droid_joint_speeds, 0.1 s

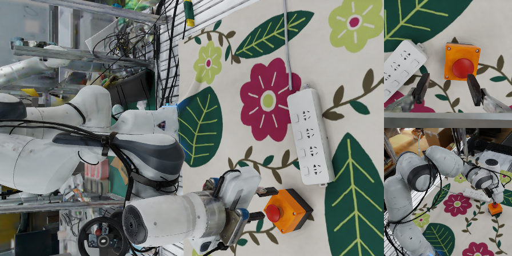R joints -9 18 -10 -124 4 143 54, 536 -184 118, 1 -1 -100, -52 -86 1, 63. Camera 1058 -13 673, -83 0 -56, 56 0 -83

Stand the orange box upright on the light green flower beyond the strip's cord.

[-0.06, 0.02, -0.02, 0.02, 0.05, -0.01, -0.02, 0.00]
